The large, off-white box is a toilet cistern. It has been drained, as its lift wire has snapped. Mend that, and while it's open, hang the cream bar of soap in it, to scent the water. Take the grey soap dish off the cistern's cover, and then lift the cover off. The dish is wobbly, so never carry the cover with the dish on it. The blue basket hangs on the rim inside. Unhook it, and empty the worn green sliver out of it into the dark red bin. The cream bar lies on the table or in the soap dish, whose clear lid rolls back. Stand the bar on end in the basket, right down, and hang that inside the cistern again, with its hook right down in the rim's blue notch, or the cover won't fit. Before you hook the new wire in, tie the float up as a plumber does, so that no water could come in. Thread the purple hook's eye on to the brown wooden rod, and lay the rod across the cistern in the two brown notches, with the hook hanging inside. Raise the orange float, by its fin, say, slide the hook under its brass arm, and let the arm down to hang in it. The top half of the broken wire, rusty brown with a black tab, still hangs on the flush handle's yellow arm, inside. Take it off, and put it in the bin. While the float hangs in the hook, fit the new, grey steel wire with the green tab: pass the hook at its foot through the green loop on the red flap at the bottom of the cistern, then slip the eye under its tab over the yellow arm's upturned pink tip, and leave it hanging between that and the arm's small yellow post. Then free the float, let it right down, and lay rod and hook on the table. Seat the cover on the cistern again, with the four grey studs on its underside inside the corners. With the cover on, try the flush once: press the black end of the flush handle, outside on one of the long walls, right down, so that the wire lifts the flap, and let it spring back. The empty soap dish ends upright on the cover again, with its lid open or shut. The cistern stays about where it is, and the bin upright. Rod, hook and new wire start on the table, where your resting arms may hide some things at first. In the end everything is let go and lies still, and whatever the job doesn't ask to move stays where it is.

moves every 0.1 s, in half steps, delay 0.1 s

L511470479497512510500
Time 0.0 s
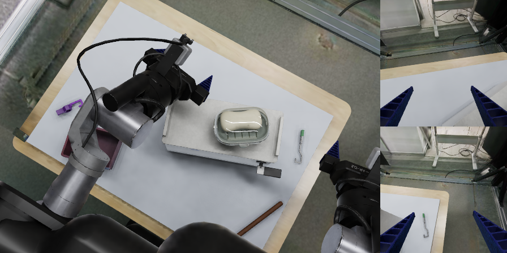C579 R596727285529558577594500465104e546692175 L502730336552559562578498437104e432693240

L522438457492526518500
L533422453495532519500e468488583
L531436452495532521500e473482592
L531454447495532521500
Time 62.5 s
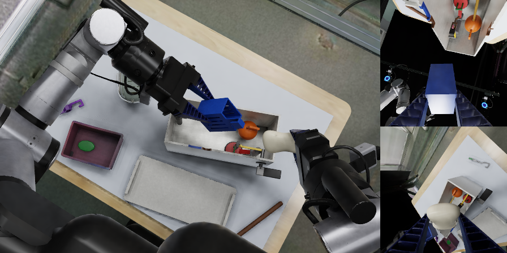C579 R555706287496581558526557422050e591670194 L514716301574548454536529589042e425679280

R533458524509486484490 L539502496492500497490
R538450526510482481490 L545502496492500495490
R535456525510486486490 L539502496494500496490
R530460523510488486490 L535504495494500496490
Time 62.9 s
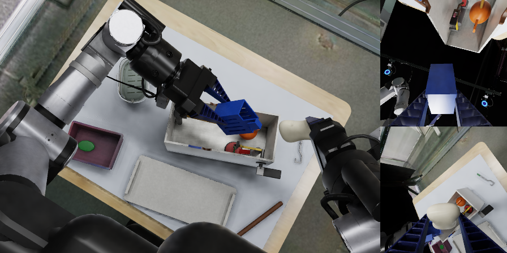C579 R561696292498577563542558430050e596664197 L523716300576543451537533587042e432680281

R529462521510488486490 L534506493492500497490
R528464522508488486490 L531504492493500498490
R524474517506492489490 L526502496495500498490
R511486513505494492490e499502503 L524504495
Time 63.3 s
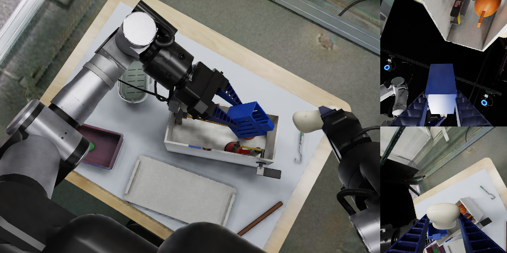C579 R566689296499574568554557438050e599660197 L529717299577539449538537585042e438680282

R503498507504494494490 L522504496497500497490
R498504507 L518504495
R498502507501498497490 L514504497496500500490
R496502506502496495490 L514502497
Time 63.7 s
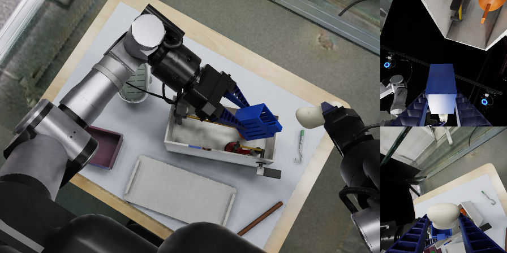C579 R567688297500572569558557442050e598660198 L533718298577536448538538584042e441680282

R498502505502496495490 L514502497497502499490
R495502504 L514502497
R498502505501498497490 L512502498497500499490
R500502504 L508502499
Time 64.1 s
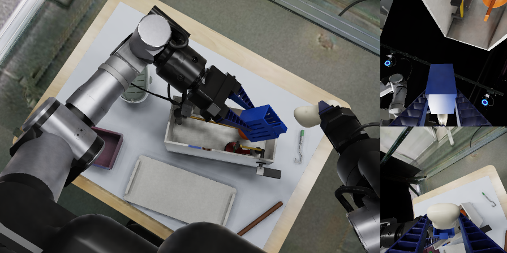C579 R566689298500571570561555444050e598660198 L536718297577534447539540583042e444680283

hold
hold
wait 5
R494510502497498503490
R488522507492496507490
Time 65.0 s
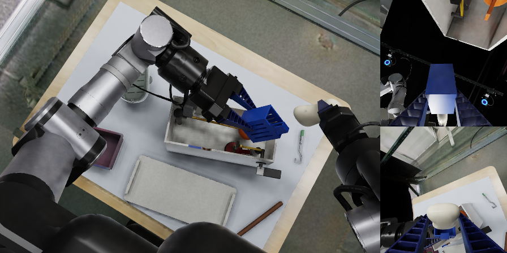C579 R566689299500571570562555444050e598661199 L537718297578534447539540583042e445680283

R482526503493498505490
R478522500
R473526497
R471530496
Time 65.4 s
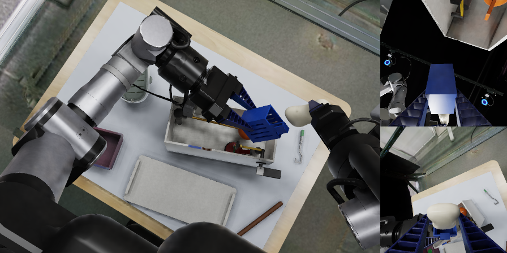C579 R562694299497573568561555443050e596663200 L537718297578534447539540583042e445680283

R471530496
R471528496
R471528496
R471528496
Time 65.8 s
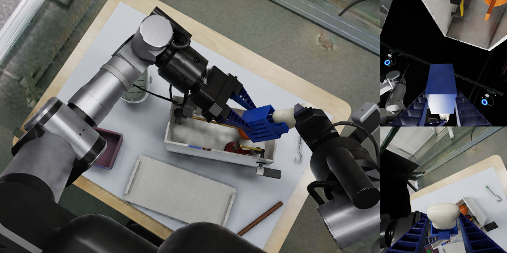C579 R557700299498573568561555443050e593667200 L537718297578534447539540583042e445680283

R462536495
R455544496
R468530495
R483516496
